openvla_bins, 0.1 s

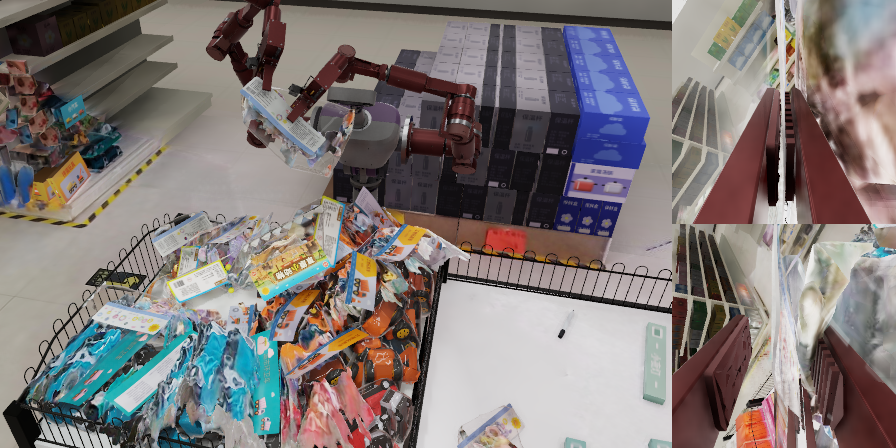R -178 -336 1485, -3 90 -43, -35 39 85, 27. L -113 -269 1501, -48 71 -52, -47 30 83, 2. Camera 1377, 0 -83 -56

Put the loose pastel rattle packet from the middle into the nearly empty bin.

128 123 131 129 127 129 78 128 128 128 128 128 128 0
